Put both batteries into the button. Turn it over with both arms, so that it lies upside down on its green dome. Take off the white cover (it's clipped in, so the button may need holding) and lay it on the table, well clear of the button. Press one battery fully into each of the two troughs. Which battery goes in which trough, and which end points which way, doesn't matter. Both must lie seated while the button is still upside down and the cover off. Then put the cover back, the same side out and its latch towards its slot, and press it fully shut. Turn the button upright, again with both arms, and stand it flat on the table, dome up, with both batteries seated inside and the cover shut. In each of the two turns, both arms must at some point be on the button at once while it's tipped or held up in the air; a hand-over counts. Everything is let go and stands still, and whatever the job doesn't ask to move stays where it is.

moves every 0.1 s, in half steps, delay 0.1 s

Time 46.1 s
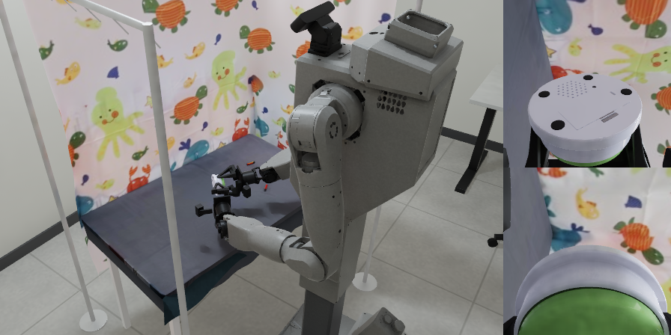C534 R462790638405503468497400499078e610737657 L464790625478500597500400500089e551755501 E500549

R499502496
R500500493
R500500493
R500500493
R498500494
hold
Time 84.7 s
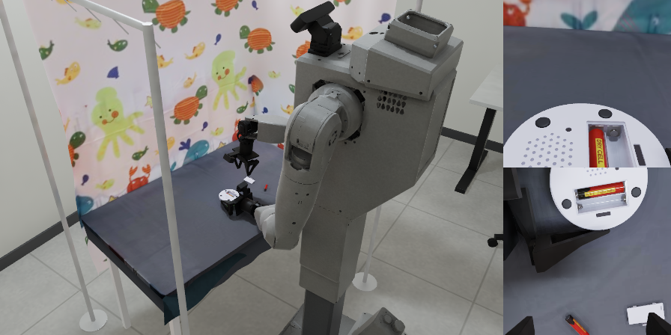C534 R491792664489599497438496578064e603744648 L472818655428511569569497573089e528755527 E500549

R571514520493532515500
R568520523494532516500
R566524519494532516500e560532398
R565534515492532516500e543536378
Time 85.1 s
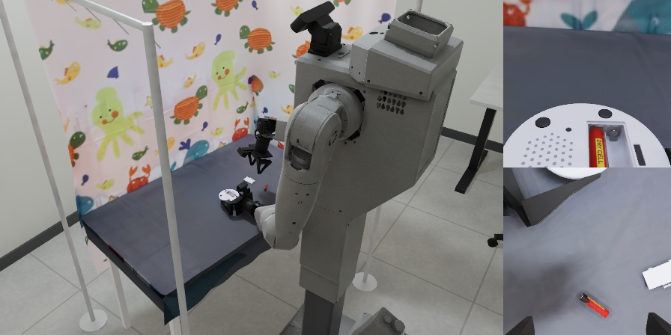C534 R505794672477597498460492591064e619747635 L472818655428511569569497573089e528755527 E500549

R559542507491534519500e532534369
R557550508491534519500e522528373
R553552506490532517500
R539554509492532516500
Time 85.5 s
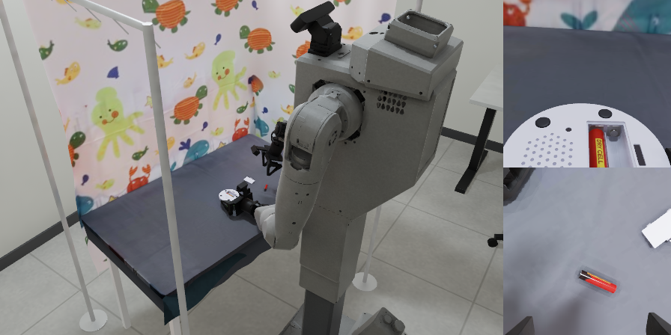C534 R515800676465594500480492598064e623752617 L472818655428511569569497573089e528755527 E500549

R527552513493530515500
R515536507495520511500e468512432
R504532502494516509500e461510442
R495532503495516511500
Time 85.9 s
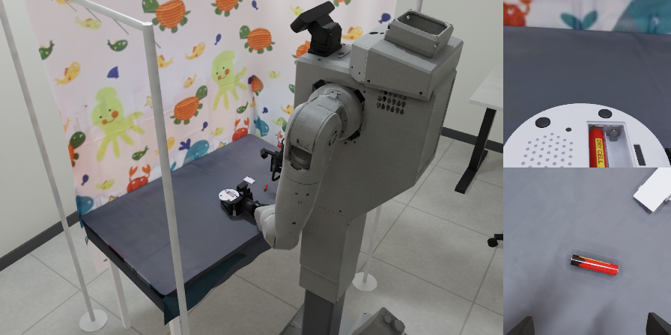C534 R521809679457590504498495600064e621754601 L472818655428511569569497573089e528755527 E500549

R492532506497516510500
R497526507497512507500
R496514508499508506500
R493510507499510506500e474502481
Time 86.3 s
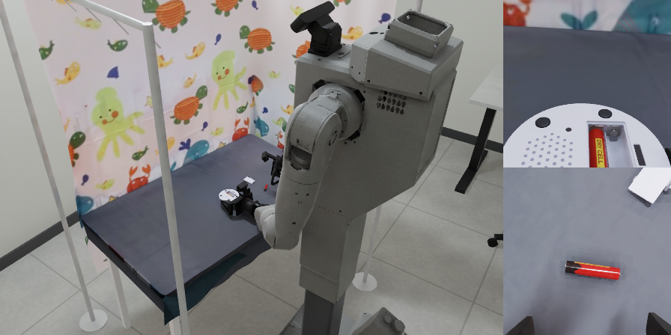C534 R521815680453588506508498600064e616755594 L472818655428511569569497573089e528755527 E500549

R491510509499512506500
R486512505497512507500
R487512502499512508500
R488510504499512508500
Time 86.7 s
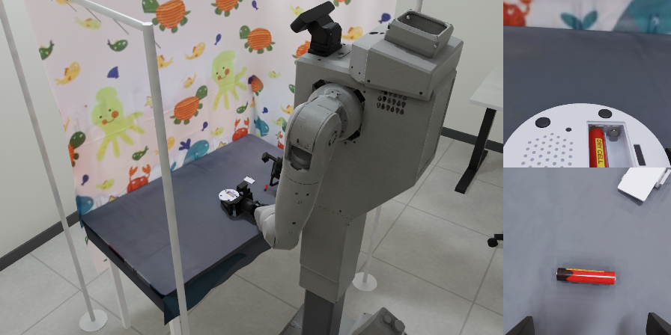C534 R520817681450586509515499599064e612756590 L472818655428511569569497573089e528755527 E500549

R492508506499510506500
R493504505
R493498505e504500509
R496498505e508500511
